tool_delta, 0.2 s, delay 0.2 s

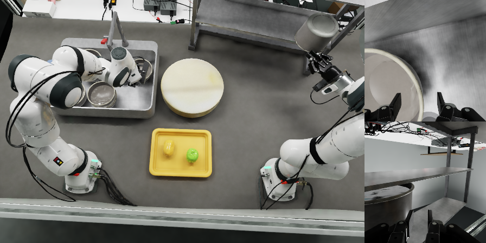R 663 919 713, -61 -7 79, -79 2 -61, 26. L -258 1166 706, 4 98 20, -20 20 -96, 59. Camera 1220, 1 94 35, 100 -1 0

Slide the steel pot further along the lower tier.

R493460535507500503499 L500500500500500500499
